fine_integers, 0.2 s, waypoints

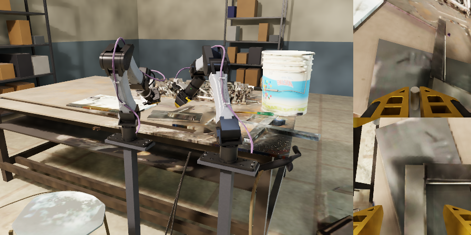R 366 158 88, -2 60 -80, 100 1 -1, 62. L 319 278 100, 84 7 -54, 29 -90 34, 7. Camera -888 -466 454, 85 44 -30, 46 -89 0
36588,15782,8752,-18360,-18521,-6012,6173,31930,27816,9973,25496,6420,14103,663

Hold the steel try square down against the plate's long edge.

36768,16128,7277,-18442,-18506,-6014,6218,31937,27768,9978,25479,6394,14090,0
